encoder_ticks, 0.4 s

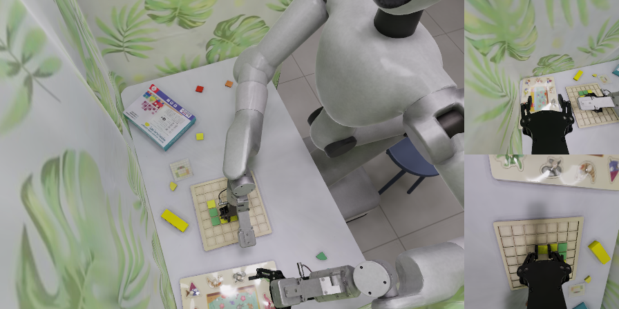R joints 49 -8 -72 -61 -17 65 57, 402 146 24, 11 16 -98, 99 -9 10, 24. L joints 30 56 -31 -122 -65 48 1, 428 378 242, 78 -14 -60, -17 -99 1, 71. Camera 482 351 985, -14 -39 -91, -94 34 0
2609,1957,1231,1353,1853,2784,2696,24,2394,2691,1699,662,1311,2590,2059,71

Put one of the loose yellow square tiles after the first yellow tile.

2603,1965,1232,1341,1851,2789,2695,13,2394,2691,1699,662,1311,2590,2059,71
